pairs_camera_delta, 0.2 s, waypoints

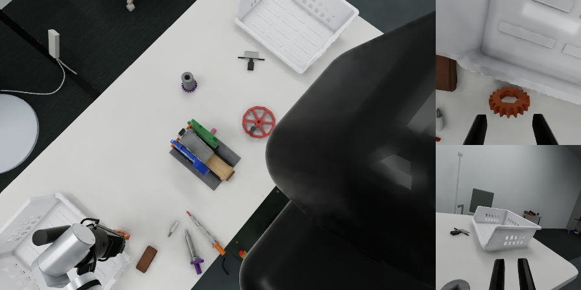R 460 -116 816, -36 -93 6, 91 -36 -20, 17. L -332 293 807, 6 21 97, -93 -34 14, 52. Camera 932, 0 -19 -98

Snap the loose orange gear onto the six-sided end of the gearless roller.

R: position x=-42 y=+49 z=+73 rotation rx=-18.0 ry=-7.0 rz=-3.6 grip=-1 | L: position x=+0 y=+0 z=+0 rotation rx=+0.0 ry=+0.0 rz=-0.4 grip=-1
